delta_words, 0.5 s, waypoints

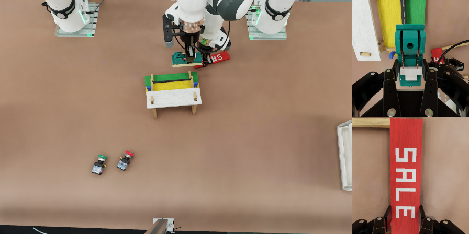R 134 1022 663, -1 100 0, 32 1 -95, 46. L 50 803 544, 2 100 -7, -7 7 100, 45. Camera 1033, 0 94 34, 100 0 0

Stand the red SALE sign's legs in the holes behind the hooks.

R near 2 tipaway 0 close 41 L left 15 down 30 away 5 tipaway 0 close 40
